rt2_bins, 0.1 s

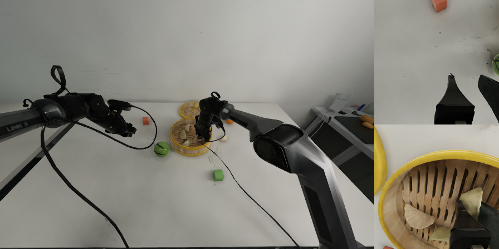R 459 -44 47, 17 10 -98, -94 -28 -19, 18. L 385 280 145, 41 -2 -91, -24 -97 -8, 38. Camera 19 32 529, 74 -2 -68, -1 -100 2

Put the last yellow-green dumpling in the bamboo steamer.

0 128 127 128 128 128 128 255 128 128 128 128 128 128 152
